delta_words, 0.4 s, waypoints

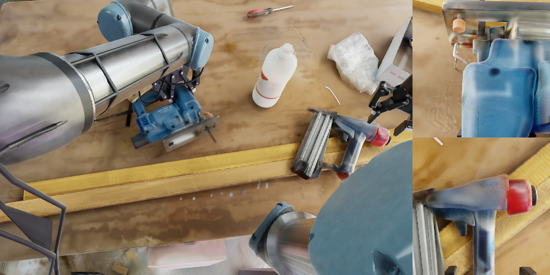R 448 582 306, -8 99 -14, 87 0 -49, 58. L -25 707 430, 24 87 -43, -87 0 -49, 49. Camera 755, 5 91 41, 100 -6 0

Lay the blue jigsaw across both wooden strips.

R right 0 open 1 L left 18 up 36 near 24 ccw 1 close 40
